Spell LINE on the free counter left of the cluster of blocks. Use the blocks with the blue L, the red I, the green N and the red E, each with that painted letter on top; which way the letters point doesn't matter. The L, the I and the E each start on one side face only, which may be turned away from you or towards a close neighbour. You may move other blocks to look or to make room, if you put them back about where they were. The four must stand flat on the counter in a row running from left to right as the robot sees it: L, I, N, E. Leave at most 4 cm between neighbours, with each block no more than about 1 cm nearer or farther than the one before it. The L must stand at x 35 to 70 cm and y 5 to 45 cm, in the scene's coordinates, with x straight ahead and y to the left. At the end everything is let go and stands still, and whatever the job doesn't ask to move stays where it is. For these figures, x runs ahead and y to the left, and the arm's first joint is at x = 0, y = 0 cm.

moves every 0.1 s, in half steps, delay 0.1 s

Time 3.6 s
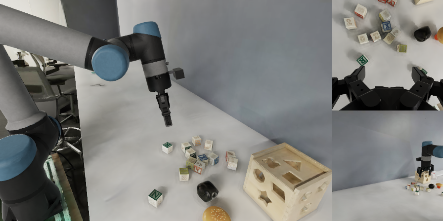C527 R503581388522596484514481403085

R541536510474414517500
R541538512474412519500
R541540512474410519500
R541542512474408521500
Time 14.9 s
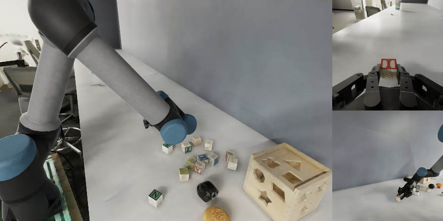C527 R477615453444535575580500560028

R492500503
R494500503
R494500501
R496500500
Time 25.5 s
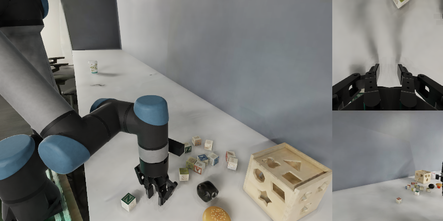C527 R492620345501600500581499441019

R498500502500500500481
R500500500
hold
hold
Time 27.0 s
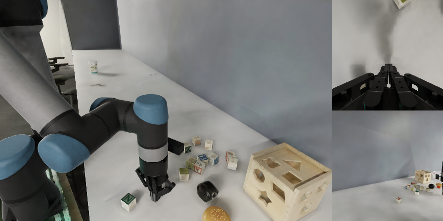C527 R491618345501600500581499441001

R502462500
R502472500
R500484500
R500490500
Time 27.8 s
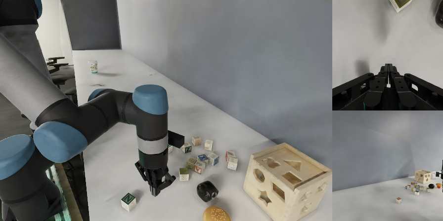C527 R491613345501600500581499441001

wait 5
R498504500
R486502499502500502540
R476500496502500502540
R468498497502500502540
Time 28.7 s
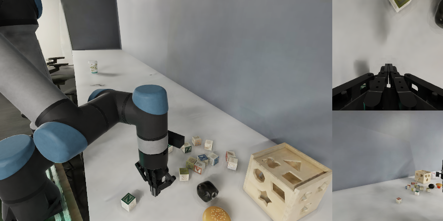C527 R491613345501600500581499441001

R459496496500500502540
R455494496500500500535
R457494496500500500520
R457492494
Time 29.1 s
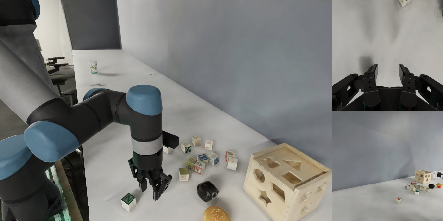C527 R486613344500600500581500441041

R459492494
R461494496
R463494496
R468494497
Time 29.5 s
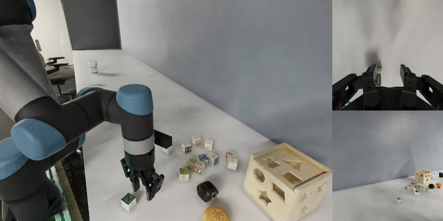C527 R482612344501600500581500441044

R470496497
R472496499
R474496499
R476496498
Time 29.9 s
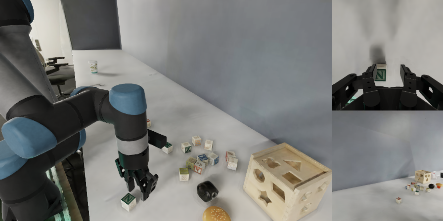C527 R478612343501600500581500441044

R480496498
R482496498
R484496500502500502500
R486498499
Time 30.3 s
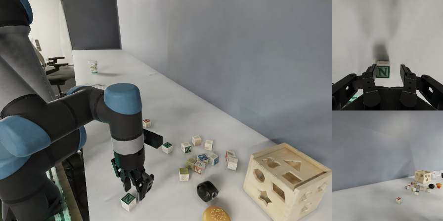C527 R476611343500600500581500441044

R486498499
R488498499
R488498499
R488498499
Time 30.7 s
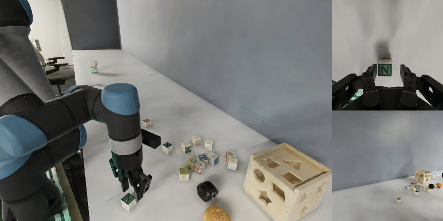C527 R475611343500600501580501441044

R488498501
R490498501
R490498501
R490498501
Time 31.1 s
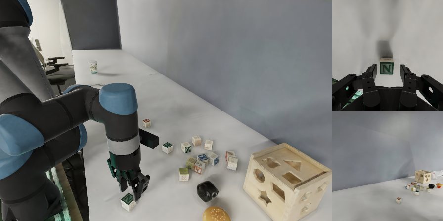C527 R474611343500600501580501441044

R490498501
R490498499
R490498499
R490498499
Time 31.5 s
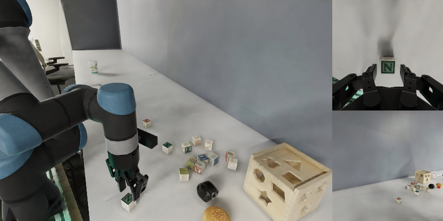C527 R473611343500600501580501441044

R490498501
R492498501
R494498501
hold
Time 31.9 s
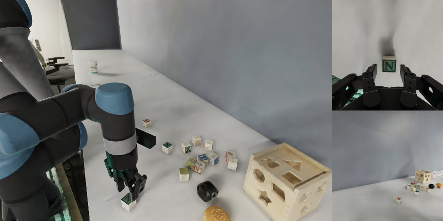C527 R472611342500600501580501441044

hold
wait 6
R502506500
R504512500
R506516497498502498500
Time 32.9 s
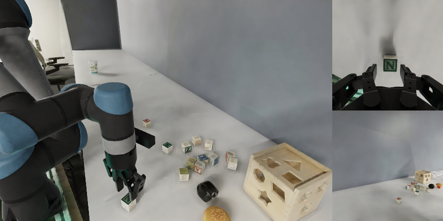C527 R471611343500600501581501441044

R506520497
R506528497
R504536498
R504544498
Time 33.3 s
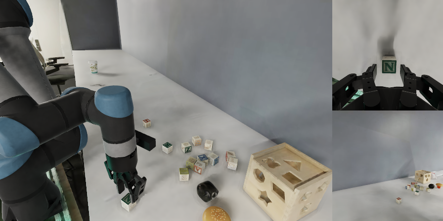C527 R472613342501600501580500440044

R502546500
R502536500
R500528500
R500518500
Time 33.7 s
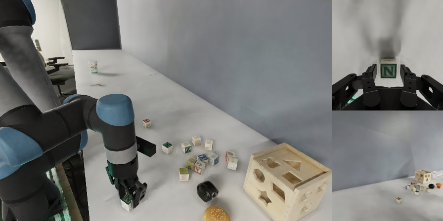C527 R472618342501600500580500440044

R500512500
R500508500
R500506500
R500504500
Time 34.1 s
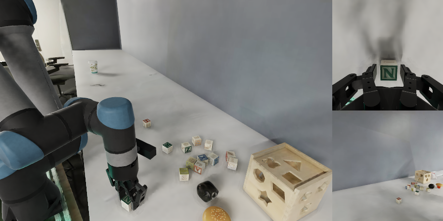C527 R472619342501600500580500440044

R502502500500500500460
R502502500500500500460
R502502500500500500460
hold
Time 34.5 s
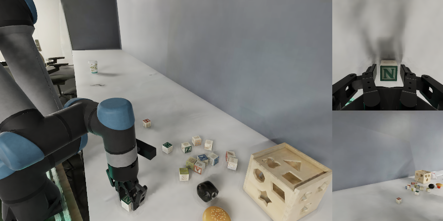C527 R472620342501600500580500440035

R500500500500500500465
R498494500500500500472
R498494500500500500472
R498494500500500500472
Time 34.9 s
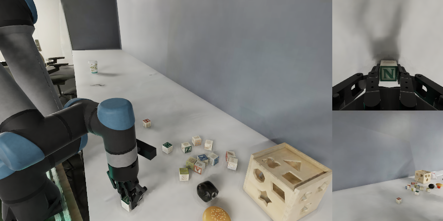C527 R472620342501600500580500440028

R500494500
R500496500
R500496500
R502496500
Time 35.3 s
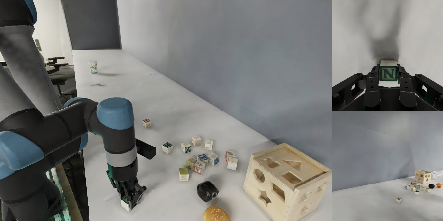C527 R472619342500600501580500440028

R502490500
R502484498
R502474500
R502464500
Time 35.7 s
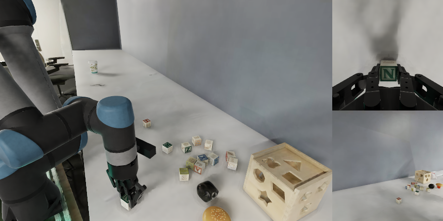C527 R472618342501600500580500440028

R500466500
R501464506500484500490
R501464512500468500490
R501472512500470500490
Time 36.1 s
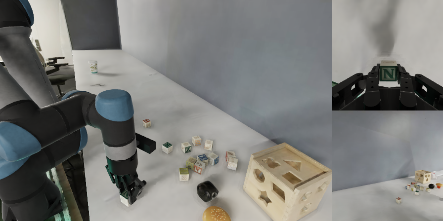C527 R472614343501600500582500442028

R502470516500458500490
R504468518500452500490
R504474516500460500490
R503482512500470500490
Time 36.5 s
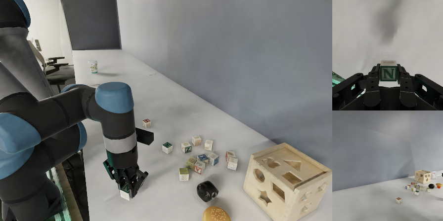C527 R472610344500600500591500458028

R501490508500482500490
R500496504500490500490
hold
hold
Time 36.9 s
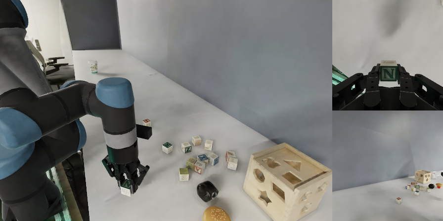C527 R472609345500600500593500464028

hold
hold
R507498505
R518496520500492500490
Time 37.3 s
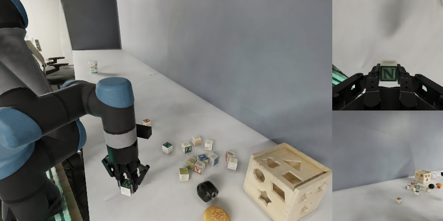C527 R472608345500600500594500465028

R537492545500480500490
R558490577500466500490
R578488615500452500490
R590488656500440500490
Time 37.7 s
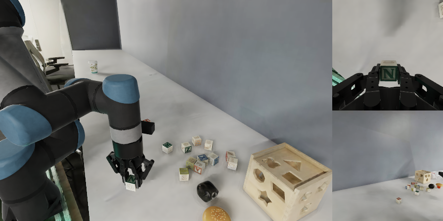C527 R477607352500600501597500475028

R596492697500430500490
R590498738500424500490
R566502694500440500490
R550510720500438500490
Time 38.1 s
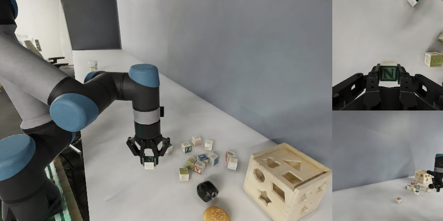C527 R489606375500600501600500504028

R533518744500434500490
R514526776500430500490
R503522725500444500490
R483528733500444500490
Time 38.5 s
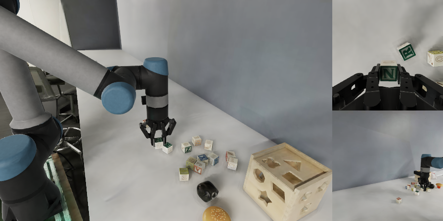C527 R493608404500600501595500531028

R464532727500446500490
R450534724500448500490
R444534703500452500490
R450530658500464500490
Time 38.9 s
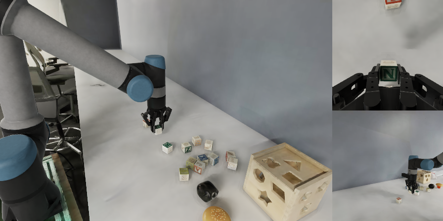C527 R488611430500600501586500551028

R462522604500476500490
R476514561500486500490
R489510531500494500490
R495506515
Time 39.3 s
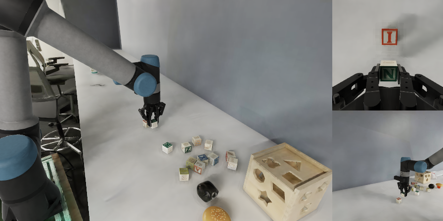C527 R484613442500600501580500560028

R499504506
R500504502
hold
hold
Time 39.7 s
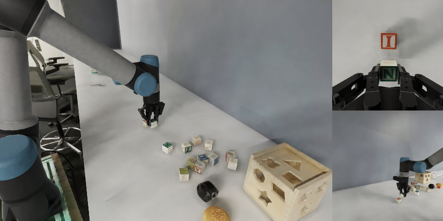C527 R484614443500600501580500560028

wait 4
R500506500
R500512500498500502490
R500522500
R498530500
R500534500
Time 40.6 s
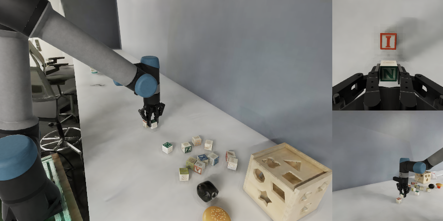C527 R484616443499600500580500560028

R498530500
R498524498
R496518498
R496512498
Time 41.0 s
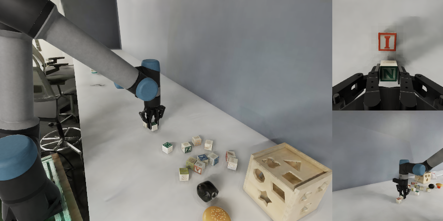C527 R484619444499600500580500560028

R496508498500500500516
R496506498500500500516
R496504498500500500516
R496504498500500500516
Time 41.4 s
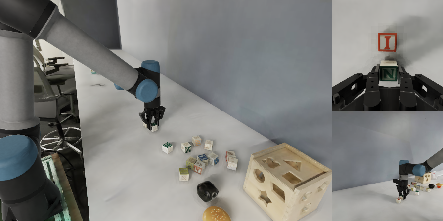C527 R484619443500600500580500560028

R498502498500500500516
hold
hold
hold
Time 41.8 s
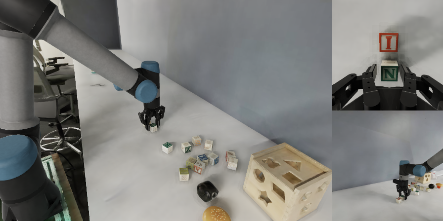C527 R484620443499600500580500559044

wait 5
R500490500
R500482500
R500470500
R502460502
R502454502
R502450502
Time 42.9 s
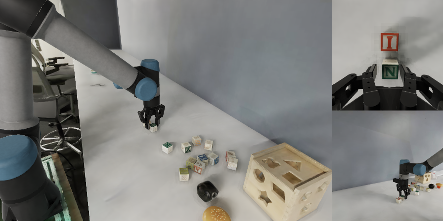C527 R484617443499600500580501559044

R502448502
R502456502
R502468502
R502478502
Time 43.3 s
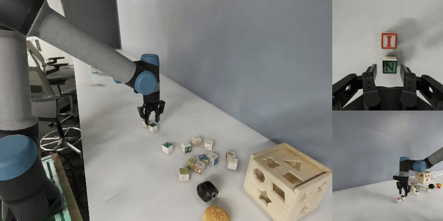C527 R484612443499600500580501559044

R502486502
R502492502
R502494502
hold
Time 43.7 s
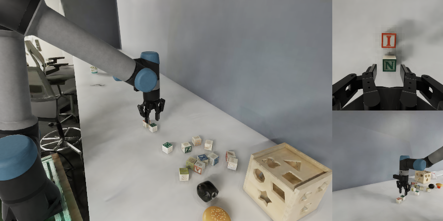C527 R484610443499600500580500559044

hold
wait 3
R508504497500496498500
R535506488497490492500
R574510476496480482500
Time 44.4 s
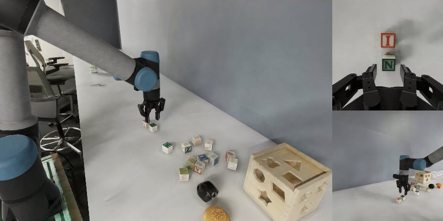C527 R484610443500600500580500560044

R621512460493468471500
R663512439488458461500
R695510418481452452500
R715506398473448446500
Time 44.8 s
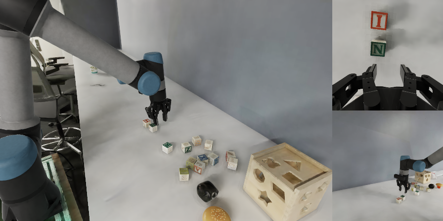C527 R499610438513599498570492571044

R721498379464446445500
R714492366456450446500
R695486360453454450500
R667484363454462458500
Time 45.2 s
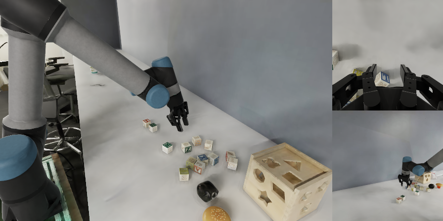C527 R525610425537592490550489586044

R634484378456470466500
R597488404465480475500
R562492435476488484500
R536498460487494491500
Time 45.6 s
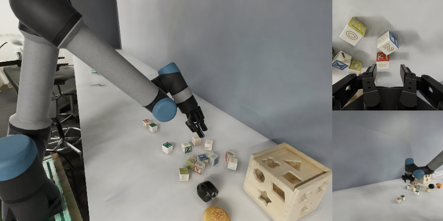C527 R541607411551584481538498592044

R518502478494498497500
R509504487
R505506493
R504506496
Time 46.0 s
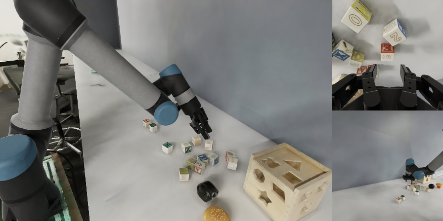C527 R543607409553582479537500593044

R502506496
R502504498
hold
hold
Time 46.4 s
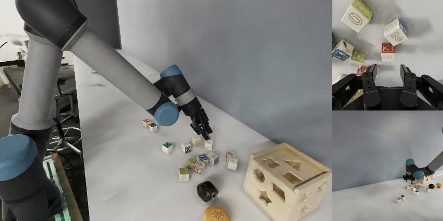C527 R543608409553582479538500593044

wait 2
R498510500
R498522500
R498532500
R496540500
R496546500
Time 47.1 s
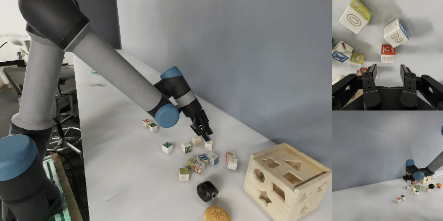C527 R543610409553582479538500593044

R496550500
R496548500
R496540500
R496530498
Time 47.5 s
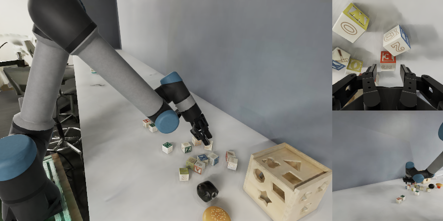C527 R543615409553582479538500593044

R496520498
R496514498
R496510500
R496508500
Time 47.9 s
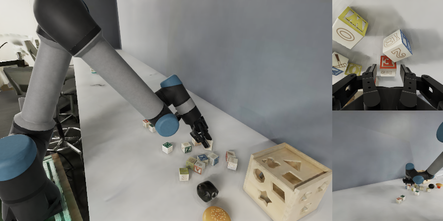C527 R543617409553582479538500593044

R496506500500498500460
R496504500500498500460
R496504500500498500460
R496502500
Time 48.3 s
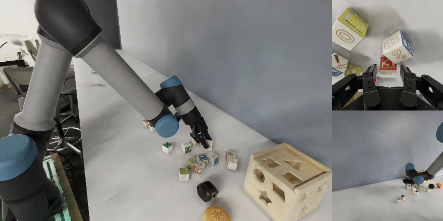C527 R543618409553582479537500593035

R498502500500500500465
R498502500500500500472
R498502500500500500472
R498502500500500502472
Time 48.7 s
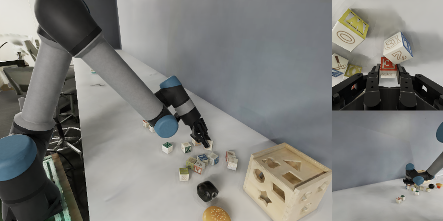C527 R543618409553582479537500593028

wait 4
R500494500
R500486500
R500474500
R500462500
R502452500
R504444500
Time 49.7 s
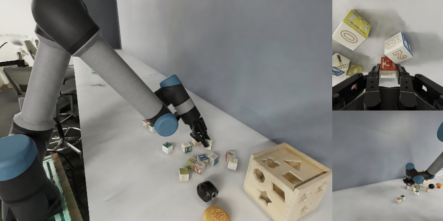C527 R542616409552583479537500593028

R504442500
R506448499
R498450504507502509490
R493450507516504522490
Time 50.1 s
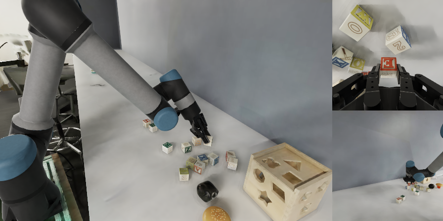C527 R542611408552583479537501593028

R493458507516504522490
R489456507521504532490
R485454510524504538490
R489460507519504530490
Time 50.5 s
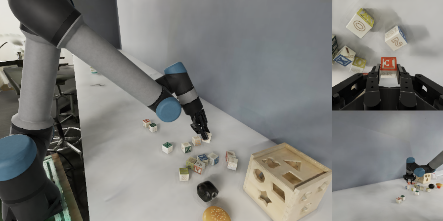C527 R540608409541590485538498592028

R485458510522504534490
R483454510524506538490
R487460507521504530490
R485456508524504536490
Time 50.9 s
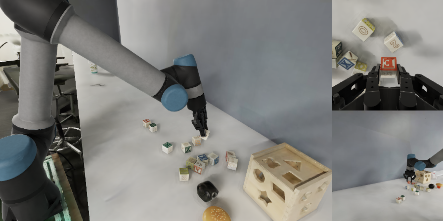C527 R538604410526596493540496592028

R483454510526506538490
R489460507521504530490
R487456507522504534490
R485452510524504538490
